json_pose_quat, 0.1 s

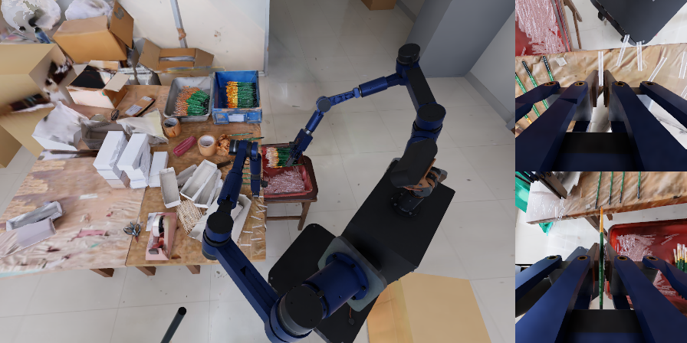R 442 -168 86, 7 59 -80, 72 -59 -37, 6. L 454 65 46, 0 0 -100, -63 77 0, 6. Camera 23 523 1077, 41 -44 -80, -74 -67 -1
{"right": {"position": [0.442, -0.168, 0.086], "rotation": [0.272, -0.879, -0.361, -0.154], "gripper": 0.006}, "left": {"position": [0.454, 0.065, 0.046], "rotation": [0.002, 0.336, -0.942, -0.001], "gripper": 0.006}}

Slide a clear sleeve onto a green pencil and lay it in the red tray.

{"right": {"rotation": [0.271, -0.879, -0.360, -0.154], "gripper": 0.002}, "left": {"position": [0.460, 0.056, 0.047], "rotation": [-0.005, 0.340, -0.940, 0.011], "gripper": 0.003}}
